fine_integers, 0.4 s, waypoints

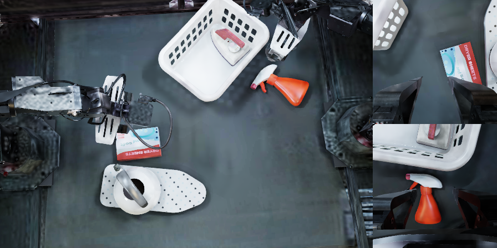R 218 -237 125, 3 14 -99, 81 -58 -6, 56. L 56 147 135, 9 -34 -94, -96 21 -17, 39. Camera -170 14 927, 24 0 -97, -6 -100 -1
21761,-23721,12535,-26970,-13712,-1346,5595,5618,14656,13463,18272,-23249,4924,3883

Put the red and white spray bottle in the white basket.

17463,-25804,7868,-27472,-14818,-369,5852,2429,19709,8847,19842,-20653,5079,3828
